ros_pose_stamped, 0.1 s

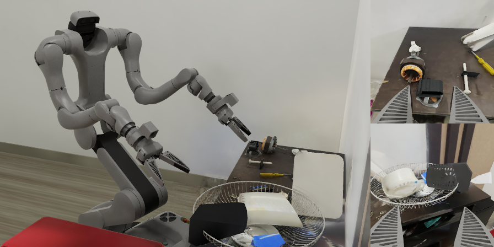R 516 -224 152, 90 0 -43, 1 -100 1, 119. L 403 388 93, 67 29 -68, 41 -91 1, 81. Base. Camera 1410 -1157 820, -63 70 -34, 74 67 0
right_pose: {position: {x: 0.5158, y: -0.2243, z: 0.1518}, orientation: {x: 0.847, y: 0.005, z: 0.532, w: 0.000}}
right_gripper: {position: 0.1192}
left_pose: {position: {x: 0.4028, y: 0.3876, z: 0.0929}, orientation: {x: -0.897, y: -0.195, z: -0.390, w: 0.077}}
left_gripper: {position: 0.0811}
base: {forward: 0.0000, left: 0.0000, turn_left: 0.000}

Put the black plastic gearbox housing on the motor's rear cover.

right_pose: {position: {x: 0.5157, y: -0.2244, z: 0.1516}, orientation: {x: 0.847, y: 0.005, z: 0.532, w: 0.000}}
left_pose: {position: {x: 0.4028, y: 0.3780, z: 0.1038}, orientation: {x: -0.892, y: -0.195, z: -0.401, w: 0.073}}
left_gripper: {position: 0.0819}
